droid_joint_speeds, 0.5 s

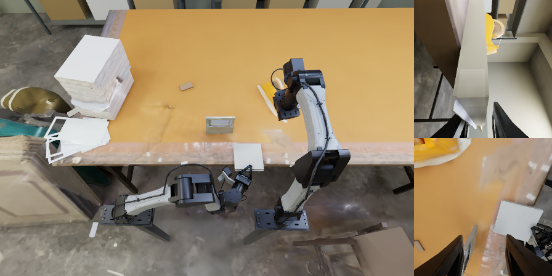R joints 4 99 108 -85 0 82, 352 -286 244, 24 1 -97, -95 -21 -24, 45. L joints -81 153 73 80 -53 -90, 211 -195 9, 88 -48 0, 0 0 100, 27. Camera -166 -25 950, 49 2 -87, 3 -100 -1

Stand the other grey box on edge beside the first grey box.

[0.00, 0.00, 0.00, 0.00, 0.00, 0.00, 0.54, 0.00, 0.01, 0.00, 0.02, 0.01, 0.01, 0.83]
